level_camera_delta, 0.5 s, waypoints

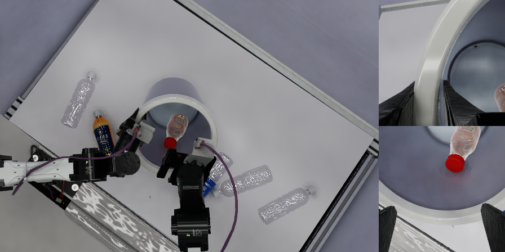R -29 1141 27, -13 67 73, 93 34 -15, 77. L -139 1178 160, 38 23 90, 85 29 -43, 20. Camera 1492, 0 99 10, 100 0 0

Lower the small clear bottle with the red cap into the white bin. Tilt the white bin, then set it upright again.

R503468503513502501499 L501500498500500500480
